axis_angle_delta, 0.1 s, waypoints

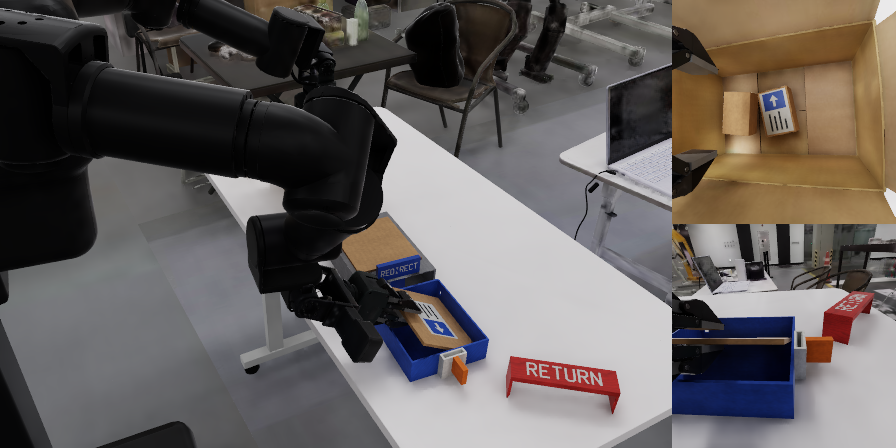R 465 -217 67, 87 -5 -49, -49 3 -87, 14. L 525 327 117, 0 17 -99, -100 -2 0, 74. Camera 39 -869 761, 34 75 -56, 91 -42 0

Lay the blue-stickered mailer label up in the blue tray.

right position: -0.1 -0.1 0.1; rotation: 0.02 1.00 -0.01 3.7; gripper: 2.0
left position: 0.0 0.0 0.0; rotation: -0.22 -0.24 0.94 0.2; gripper: 7.5
